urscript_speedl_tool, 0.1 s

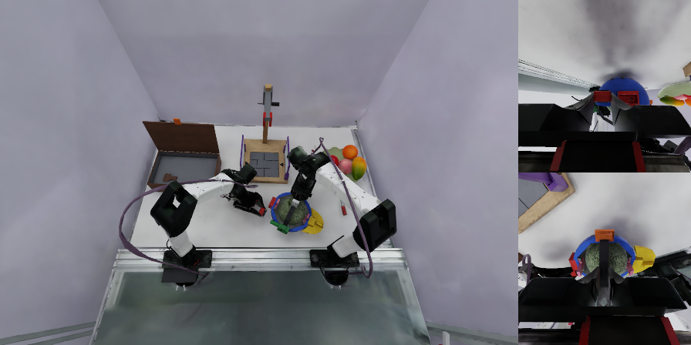R 176 819 356, 4 99 13, 89 3 -45, 18. L 18 896 320, 41 89 -19, 47 -2 88, 33. Camera 973, 1 87 50, 100 -2 0

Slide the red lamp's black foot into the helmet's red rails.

speedl(in_tool([0.000, 0.000, 0.000, 0.00, 0.00, 0.00]), a=5) # right
rq_move(255) # right
speedl(in_tool([-0.006, -0.002, 0.000, -0.02, -0.01, 0.01]), a=5) # left
rq_move(255) # left
